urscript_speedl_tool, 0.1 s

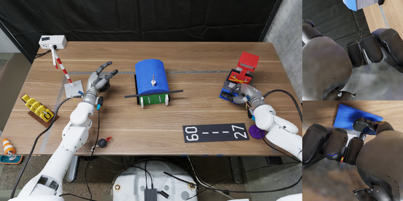R 396 828 552, -26 94 24, -59 4 -81, 20, tips -77 -149 222, -77 -179 223, -38 -138 130, -17 -140 127, 0 -150 119. L -171 714 619, 90 -7 42, -35 44 83, 95, tips -69 119 218, -73 232 216, -22 148 125, -2 150 121, 15 159 110. Camera 869, 0 85 53, 100 0 0

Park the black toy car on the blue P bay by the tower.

speedl(in_tool([0.030, -0.061, 0.049, -0.01, -0.03, 0.11]), a=5) # right
rq_move(255) # right
set_thumb([0.041, -0.057, -0.031]) # right
set_index([0.018, 0.047, -0.023]) # right
set_middle([0.000, 0.000, 0.000]) # right
set_ring([0.000, 0.000, 0.000]) # right
set_little([0.000, 0.000, 0.000]) # right
speedl(in_tool([0.000, 0.000, 0.000, 0.00, 0.00, 0.00]), a=5) # left
rq_move(0) # left
set_thumb([0.000, 0.000, 0.000]) # left
set_index([0.000, 0.000, 0.000]) # left
set_middle([0.000, 0.000, 0.000]) # left
set_ring([0.000, 0.000, 0.000]) # left
set_little([0.000, 0.000, 0.000]) # left
